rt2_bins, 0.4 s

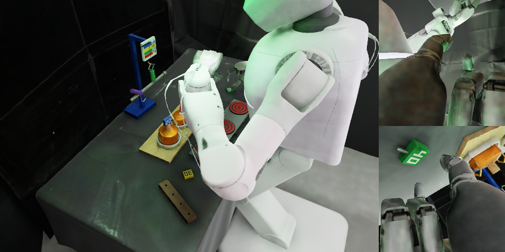R 320 -281 47, 40 37 -84, -68 73 0, 45, tips -48 -69 200, -46 -125 200, -24 -79 95, -4 -82 90, 15 -87 80. L 293 -5 293, 5 -71 -70, 37 -64 67, 30, tips -47 77 196, -45 116 196, -25 78 98, -4 80 93, 15 85 83. Camera -16 879 870, 32 -66 -68, -90 -43 -2

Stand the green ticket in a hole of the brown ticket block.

0 128 128 125 128 130 130 125 128 128 128 128 128 128 128 128 128 128 128 128 128 128 128 128 128 128 128 128 128 167 128 128 128 128 128 128 128 128 128 128 128 128 128 128 128
